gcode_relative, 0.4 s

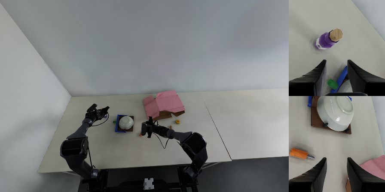R 344 -24 92, 53 51 -67, 82 -10 57, 34. L 441 316 137, 58 -4 -81, 53 -74 42, 36. Camera -76 10 987, 64 -4 -77, -4 -100 2

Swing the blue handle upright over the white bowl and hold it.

T1 G91 G1 X-0.5 Y8.3 Z-8.1 A-13.0 B-1.9 C7.8 S34.1
T2 G91 G1 X-16.2 Y-12.6 Z-26.4 A-16.0 B4.5 C2.3 S35.8
